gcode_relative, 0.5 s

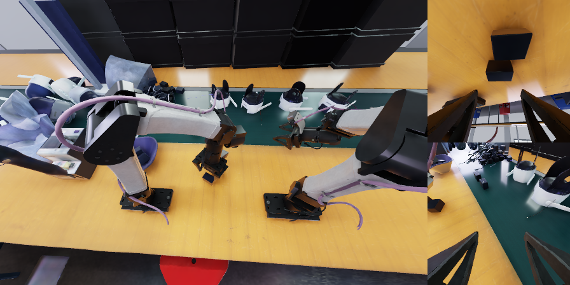R 279 -267 115, 45 73 -51, 85 -52 0, 72. L 91 40 80, -29 17 -94, -50 -86 0, 69. Camera -93 -5 594, 54 5 -84, 5 -100 -3

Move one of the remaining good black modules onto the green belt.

T1 G91 G1 X0.0 Y0.0 Z0.0 A0.0 B0.0 C0.0 S72.7
T2 G91 G1 X-1.2 Y-0.5 Z-39.7 A3.2 B4.5 C0.0 S69.4
